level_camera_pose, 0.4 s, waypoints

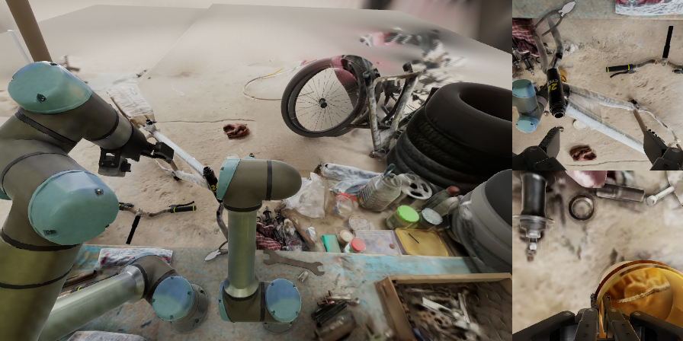R -14 1009 678, 0 100 0, -97 0 -25, 6. L -286 407 402, 0 89 45, -100 -1 3, 87. Camera 1088, 2 74 67, 100 -3 0
R496752420500600500403500475006 L428602350500589545400499503087

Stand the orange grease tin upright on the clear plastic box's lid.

R497743420500600500403500475000 L428602350500590545400499503087
